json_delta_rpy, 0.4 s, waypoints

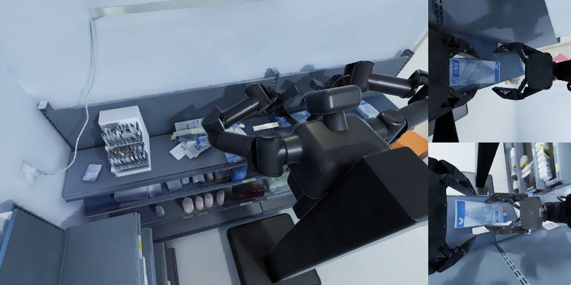R 347 -163 155, 7 48 -88, 99 -13 0, 103. L 349 -125 137, -9 -75 -66, -99 13 -1, 76. Camera -367 512 1027, 59 -14 -80, -23 -97 0

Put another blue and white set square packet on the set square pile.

{"right": {"position": {"x": -0.3, "y": 10.9, "z": -14.0}, "rotation": {"roll": 0.0, "pitch": 0.1, "yaw": -0.4}, "grip": 0.61}, "left": {"position": {"x": 0.1, "y": -0.1, "z": 0.0}, "grip": 0.61}}
